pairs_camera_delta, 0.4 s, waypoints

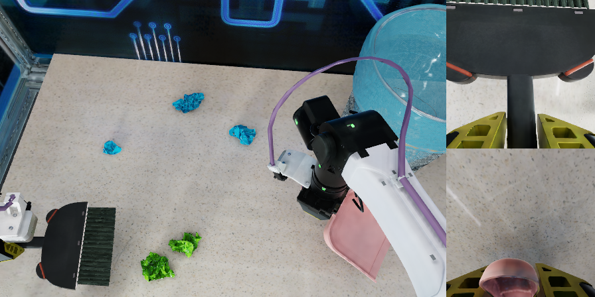R 186 99 673, 11 46 88, 54 -77 33, 25. L -351 160 615, 39 50 77, 4 83 -56, 22. Camera 759, 1 -44 -90

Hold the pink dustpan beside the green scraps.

R: position x=+2 y=+6 z=-21 rotation rx=+0.5 ry=+4.8 rz=+10.9 grip=-4 | L: position x=+0 y=+0 z=+0 rotation rx=+0.5 ry=+0.4 rz=+0.3 grip=-5
